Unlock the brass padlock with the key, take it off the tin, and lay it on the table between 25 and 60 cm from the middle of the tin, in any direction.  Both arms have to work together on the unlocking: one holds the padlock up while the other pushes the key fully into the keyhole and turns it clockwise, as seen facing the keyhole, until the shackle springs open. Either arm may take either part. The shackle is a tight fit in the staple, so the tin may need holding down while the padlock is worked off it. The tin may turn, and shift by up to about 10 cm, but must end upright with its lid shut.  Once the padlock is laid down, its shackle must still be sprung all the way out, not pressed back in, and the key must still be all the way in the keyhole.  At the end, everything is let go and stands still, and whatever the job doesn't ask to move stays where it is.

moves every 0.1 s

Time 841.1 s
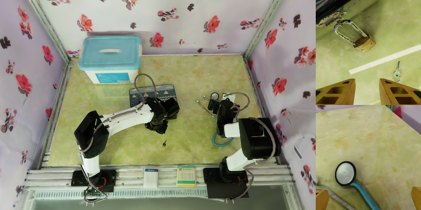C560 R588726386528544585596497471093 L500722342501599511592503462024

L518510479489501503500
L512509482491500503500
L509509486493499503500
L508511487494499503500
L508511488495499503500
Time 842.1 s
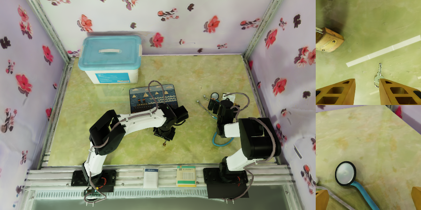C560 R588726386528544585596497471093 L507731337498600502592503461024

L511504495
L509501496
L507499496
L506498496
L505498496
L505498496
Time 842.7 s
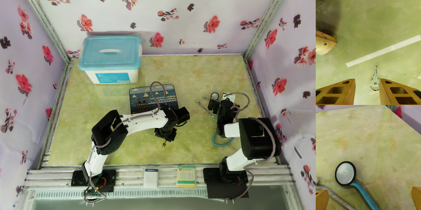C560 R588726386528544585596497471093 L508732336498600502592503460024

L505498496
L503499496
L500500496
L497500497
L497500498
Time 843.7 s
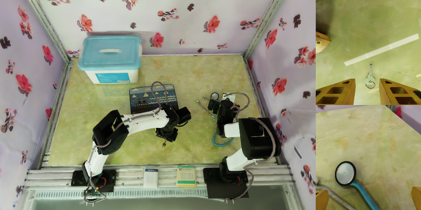C560 R588726386528544585596497471093 L509732335499600500592501461024

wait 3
L500503500
L501505498
L501506498
L501509497
L501511497500501499500
L501511497
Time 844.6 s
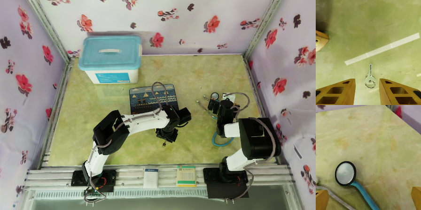C560 R588726386528544585596497471093 L509733335498600500592502460024

L501513497
L503514496500502499500
L503514496
L503514497
L502513499
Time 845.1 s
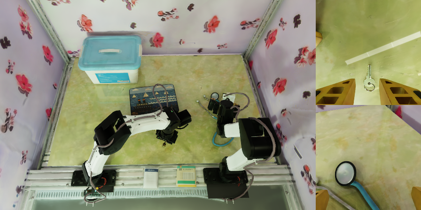C560 R588726386528544585596497471093 L509735333497600499591503459024

L502513500
L502513500
L501513499
L501513500
L501513500
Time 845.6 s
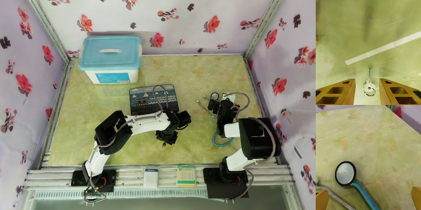C560 R588726386528544585596497471093 L509737333497600499591503459024

L502513500
L502513500
L502513500
L501511500
L501510499
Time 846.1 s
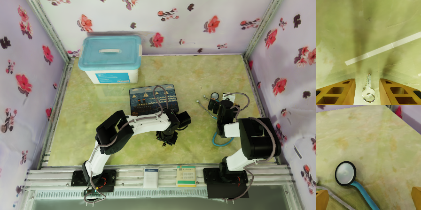C560 R588726386528544585596497471093 L509739334497600499591503459024

L501509499
L500500500500500500500
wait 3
L500501500500500500486
L500501500500500500486
L500501500500500500483
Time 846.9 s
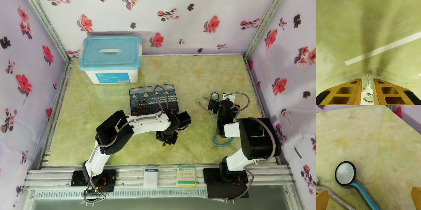C560 R588726386528544585596497471093 L509739334497600499591503459011

L500501500500500500490
hold
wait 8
R492494493501497501493 L500495500
R485488486501494501493 L500489500
R478482480502492501488 L501478501499496493496
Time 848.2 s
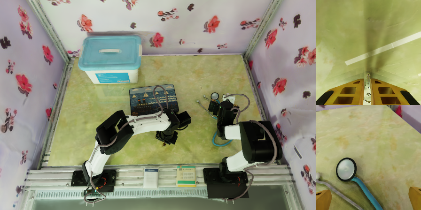C560 R588725384527544585596496471087 L509739334497600499591503459005

R474477480503490502491 L502468501497492486496
R473481479501490502488 L503459501496489480496
R474487477499490502492 L504451503497487476496
R474490475498490502488 L509453507498486473496
R474491474497490502492 L512460507498486472496
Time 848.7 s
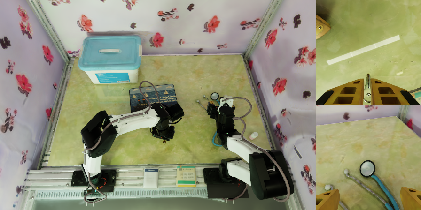C560 R579714377516538591598499483068 L509728333514599495594485470005

R475492474497490503488 L514468509497487472496
R475493474496490503492 L516471511497487472496
R476495474496490502488 L519471514498487471496
R475496474495490502492 L520470515499486470496
R476494474496491502488 L521468517499486468496
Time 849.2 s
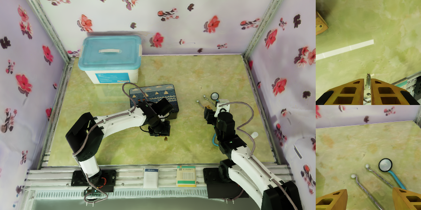C560 R567707367501536593600502499047 L510722336541591493591459492005

R477491475497492502492 L522466518500487468496
R478486477498493502488 L522464519500487467496
R480482478499494502492 L523462519501487467496
R480478480501495502488 L522460519501487467496
R480478480501496502492 L522458520502487466496
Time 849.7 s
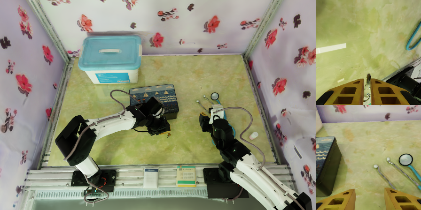C560 R555703357485537592599504514029 L513719340564576498576436511005

R480479480501497502500 L521456521503487466496
R481479481502498503500 L520454522503487466496
R482480482502499503500 L520451522504487465496
R482480484503500503500 L519449522504486465496
R481479485503500504500 L518447522505486465496
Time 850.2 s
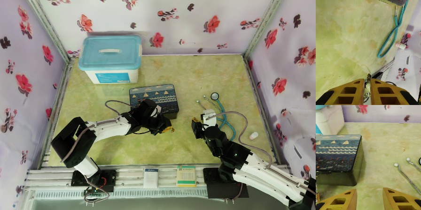C560 R543698348473536589596505527027 L517716344582557509553420528005

R480481486503501503500 L517444522505486464496
R490485492502503503500 L513448519507490471496
R492485494502503503500 L511451518507491473496
R492485494503503503500 L509456517507491475496
R488484493503502503500 L507462516506490476496
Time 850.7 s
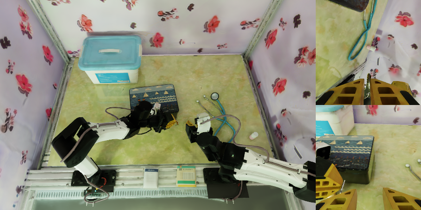C560 R537696344470535589595505530027 L521708348591537518529411534005

R492486495502502503500 L504469514506492481496
R495486498502503504500 L503469513506492483496
R495485498502503504500 L502468512507493484496
R493485497502501503500 L501470511507493485496
R493486497502501503500 L501473509506493486496
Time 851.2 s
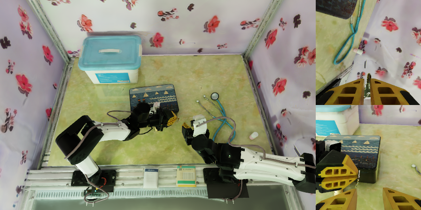C560 R532695341468534588594505533027 L523705352593526525515409538005

R494486497502501503500 L501474508506494486496
R494486497502501504500 L501474507506494486497
R493486497502501504500 L501474506507494486497
R496487499502502504500 L500474505507495488497
R497486500502503504500 L499475504507496489497
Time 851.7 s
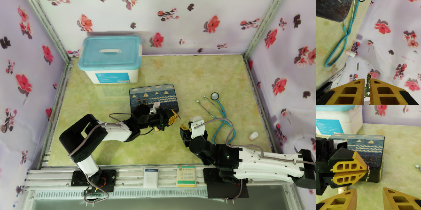C560 R530695339466534588594505535027 L523704353593520530507408540004

R499486502502503504500 L498476503507497491497
R499485502502502504500 L498478502507498492497
R500487502501502504500 L498480502507498493497
R500487501501502504500 L499480502507498493497
R500489501501502503500 L500480501507499493497
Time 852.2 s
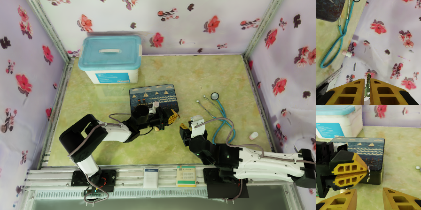C560 R529693340466533588594506534027 L523702354593517532503408538004

R501494501 L500482501506499494497
L500486500504500496497
L500491500502500498497
L500495499
L500496499
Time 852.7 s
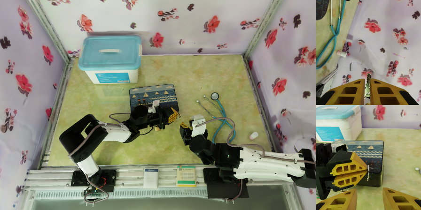C560 R529691340467531589594508532027 L523699354594511533499406534004

L500496499
L500497500
hold
hold
hold
